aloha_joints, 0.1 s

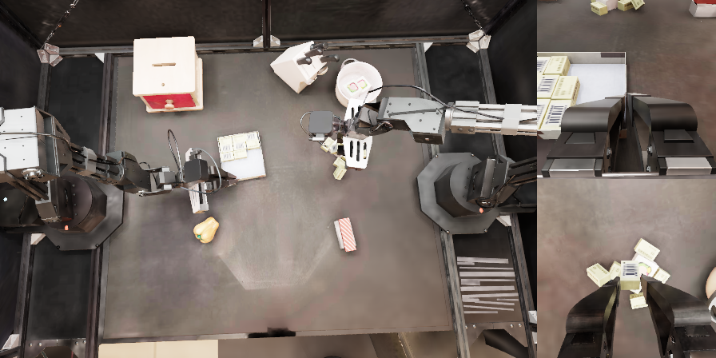R joints -20 -8 38 1 47 -15, 109 -165 91, 4 21 -98, 99 -12 1, 19. L joints 10 14 66 4 -53 1, 54 95 28, 10 -90 -42, -99 -12 1, 1. Camera -146 15 917, 22 -1 -98, -4 -100 0
[0.172, 0.240, 1.151, 0.074, -0.929, 0.011, 0.01, -0.345, -0.140, 0.659, 0.025, 0.825, -0.256, 0.32]

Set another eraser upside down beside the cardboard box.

[0.173, 0.240, 1.152, 0.078, -0.927, 0.012, 0.00, -0.394, -0.121, 0.684, 0.157, 0.662, -0.505, 0.10]
